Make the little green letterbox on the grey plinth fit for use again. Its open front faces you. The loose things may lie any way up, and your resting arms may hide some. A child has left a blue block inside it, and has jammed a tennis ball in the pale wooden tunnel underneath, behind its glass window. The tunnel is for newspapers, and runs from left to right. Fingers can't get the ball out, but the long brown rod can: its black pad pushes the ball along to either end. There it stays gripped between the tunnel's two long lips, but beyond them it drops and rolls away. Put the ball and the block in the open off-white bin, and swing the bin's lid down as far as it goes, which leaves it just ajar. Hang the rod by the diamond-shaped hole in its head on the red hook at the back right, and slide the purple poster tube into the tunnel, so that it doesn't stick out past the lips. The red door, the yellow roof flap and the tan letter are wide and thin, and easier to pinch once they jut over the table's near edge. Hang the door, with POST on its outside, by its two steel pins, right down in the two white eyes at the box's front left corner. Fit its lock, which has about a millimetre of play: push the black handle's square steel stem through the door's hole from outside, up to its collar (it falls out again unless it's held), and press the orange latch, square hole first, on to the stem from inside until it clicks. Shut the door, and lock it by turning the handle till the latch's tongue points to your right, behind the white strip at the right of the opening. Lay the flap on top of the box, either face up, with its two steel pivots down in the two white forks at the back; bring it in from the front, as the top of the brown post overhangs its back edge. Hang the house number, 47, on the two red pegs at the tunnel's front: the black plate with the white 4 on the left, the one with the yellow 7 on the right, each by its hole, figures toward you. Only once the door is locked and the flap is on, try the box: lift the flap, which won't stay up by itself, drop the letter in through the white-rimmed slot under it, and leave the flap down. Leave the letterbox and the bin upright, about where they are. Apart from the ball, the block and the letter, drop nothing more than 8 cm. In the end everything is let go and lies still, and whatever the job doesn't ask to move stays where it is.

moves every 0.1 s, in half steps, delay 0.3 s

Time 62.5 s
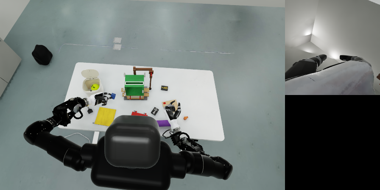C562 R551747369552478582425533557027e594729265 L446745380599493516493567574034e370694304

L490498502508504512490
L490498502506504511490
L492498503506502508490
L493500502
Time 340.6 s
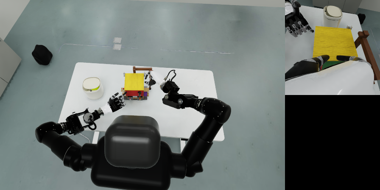C562 R500721396420558516508483598015e572657315 L464726376547429553553570547077e374706308

L498502490
L498502490
L500500489
L500502489
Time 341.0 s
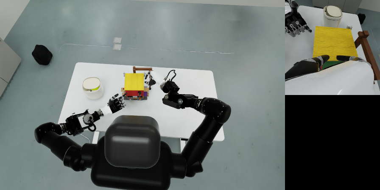C562 R500721396420558516508483598015e572657315 L463726374547429553553571547077e374706307

L498502490
L498502490
L500502489
L498502490
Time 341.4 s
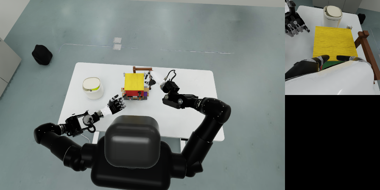C562 R500721396420558516508483598015e572657315 L463726373547429553553570547077e373705306

L500500494
hold
hold
hold
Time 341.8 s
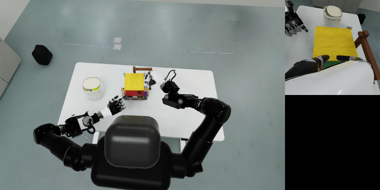C562 R500721396420558516508483598015e572657315 L463726371547429553553571547077e373705306

hold
R508494491500500500540 L491502495
R513490482500500500540 L485502492500500497500
R519488479500500500540 L484502491
R520488481500502500527 L483504492
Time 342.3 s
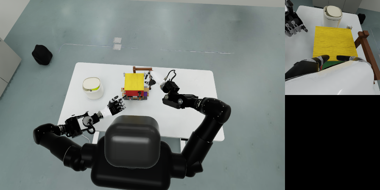C562 R500721396420558516508483598025e573657315 L463726371547429553553571547077e373705305

R519490482500502500513 L484502494
R516490482 L484500494
R518490481 L485500492
R518490481 L487500493
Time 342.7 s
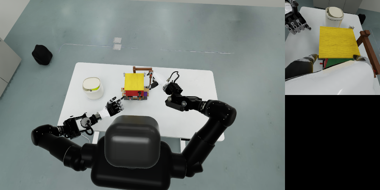C562 R503718392420558516508483598074e576655311 L460726369546429553554570547077e371704304

R516490485 L488500492
R515492487 L490500493
R512492487 L491502495
R511494488 L491500495
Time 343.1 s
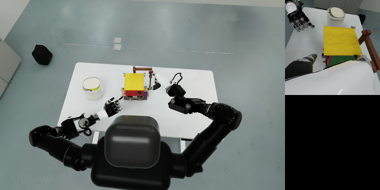C562 R506716388420558517508483598075e579654307 L457726368546429553554570547077e370703302

R511494488 L491500495
R509496490 L491500495
R510496492 L493500493
R510496492 L494500495
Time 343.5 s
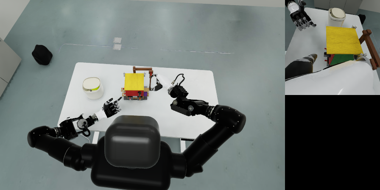C562 R508715385420558517508483598075e582653304 L455726367546429553554570547077e370702301

R508496491 L496500496
R507498493 L496498496
R507498493 L496498496
R507498493 L496500496
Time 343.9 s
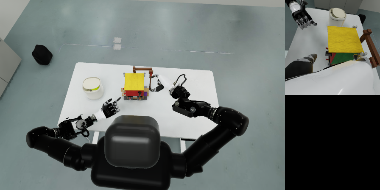C562 R510714384420558517508483598075e583653302 L454727367546429553553570547077e369701300

R505498494 L496500496
R505498494 L496500496
R507498493 L494500495
R507498493 L494500495
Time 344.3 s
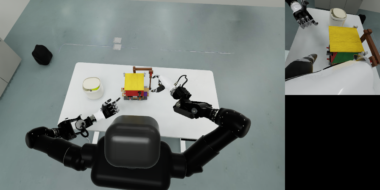C562 R511713382420558517508483598075e585653300 L453726366546429553554570547077e369700300

R508498494 L496498496
R505498494 L496498496
R505498494 L496498496499500501500
R505498494e510508495 L496500496
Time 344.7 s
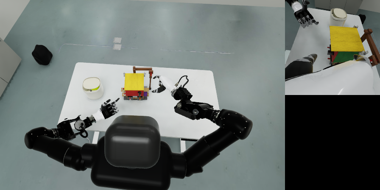C562 R512713381420558517508483598075e586653299 L452726365546429553553570547077e368699299

R504500498
hold
hold
hold
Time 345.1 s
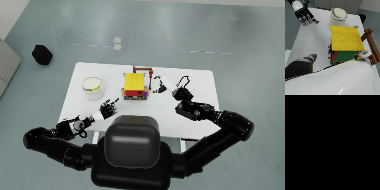C562 R513712380420558517508483598075e587653298 L451726365546430554553571547077e368698299

hold
hold
hold
hold
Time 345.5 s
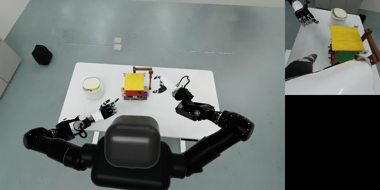C562 R513712380420558517509483598075e587653298 L451726365546430554553571547077e368698299

hold
hold
hold
hold
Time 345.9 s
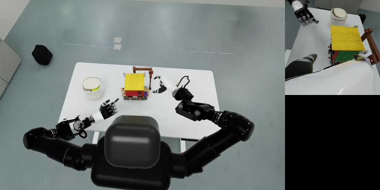C562 R513712380420558517509483598075e587653298 L451726365546430554553571547077e368698298

hold
hold
hold
hold
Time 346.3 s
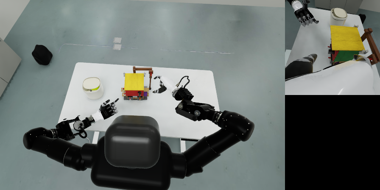C562 R513712380420558517509483598075e587653298 L451726365546430554553571547077e368698298

done
